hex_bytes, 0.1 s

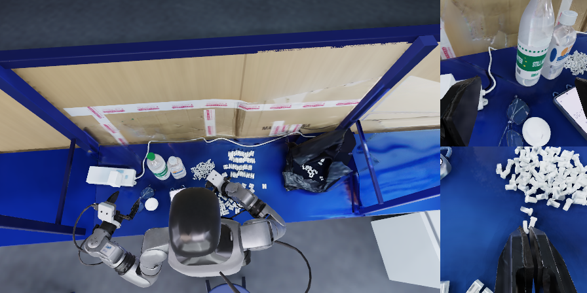R -44 1015 274, -61 69 40, 56 1 83, 4. L -334 844 174, 30 29 91, 95 -4 -30, 80. Camera 1026, 0 91 40, 100 0 0

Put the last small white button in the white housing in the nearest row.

8147F87D6800800800FFF800800800800800800000
